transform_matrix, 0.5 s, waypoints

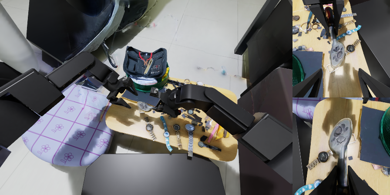R 465 -25 111, 13 54 -83, 97 -23 0, 18. L 490 87 142, -28 -67 -69, -92 40 -1, 65. Base. Camera 218 27 626, 51 0 -86, -1 -100 0
right matrix: 0.186 0.974 0.128 0.465 0.809 -0.225 0.542 -0.025 0.557 0.003 -0.830 0.111; gripper: 0.018
left matrix: -0.280 -0.917 -0.284 0.490 -0.629 0.399 -0.667 0.087 0.725 -0.008 -0.689 0.142; gripper: 0.065
base: 0.000 0.000 0.000

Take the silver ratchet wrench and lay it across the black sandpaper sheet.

right matrix: 0.150 0.983 0.108 0.465 0.814 -0.185 0.551 -0.017 0.561 0.005 -0.828 0.111; gripper: 0.000
left matrix: -0.312 -0.895 -0.320 0.488 -0.622 0.447 -0.643 0.083 0.719 -0.002 -0.695 0.142; gripper: 0.066
